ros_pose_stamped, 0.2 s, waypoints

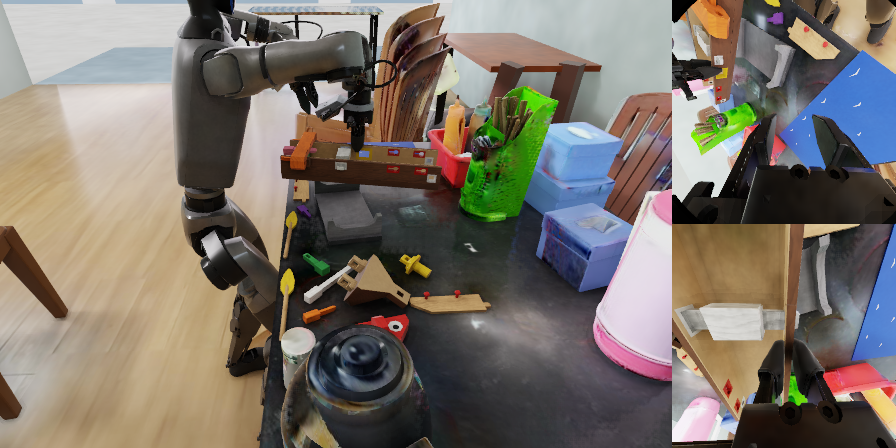R 264 -97 161, -1 0 -100, 50 86 0, 8. L 247 152 185, 13 -59 -80, -16 78 -60, 40. Camera -124 -886 519, 33 78 -54, 92 -39 0
right_pose: {position: {x: 0.2636, y: -0.0965, z: 0.1608}, orientation: {x: -0.261, y: -0.965, z: 0.000, w: 0.003}}
right_gripper: {position: 0.0080}
left_pose: {position: {x: 0.2470, y: 0.1524, z: 0.1847}, orientation: {x: -0.099, y: 0.943, z: -0.316, w: 0.036}}
left_gripper: {position: 0.0401}

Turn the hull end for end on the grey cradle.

right_pose: {position: {x: 0.2564, y: -0.0960, z: 0.1611}, orientation: {x: -0.160, y: -0.987, z: 0.001, w: 0.002}}
right_gripper: {position: 0.0000}
left_pose: {position: {x: 0.2469, y: 0.1525, z: 0.1846}, orientation: {x: -0.098, y: 0.943, z: -0.315, w: 0.035}}
left_gripper: {position: 0.0406}
